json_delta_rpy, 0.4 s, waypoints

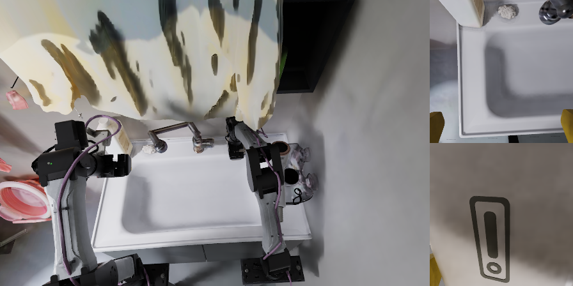R 511 -146 20, 26 1 -97, -97 -6 -26, 94. L 274 268 317, 46 -2 -89, -1 -100 1, 94. Camera -92 -38 985, 54 -2 -84, -5 -100 -1

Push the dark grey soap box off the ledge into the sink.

{"right": {"position": {"x": 3.2, "y": -0.1, "z": -0.7}, "rotation": {"roll": 0.2, "pitch": -0.7, "yaw": 0.0}}}
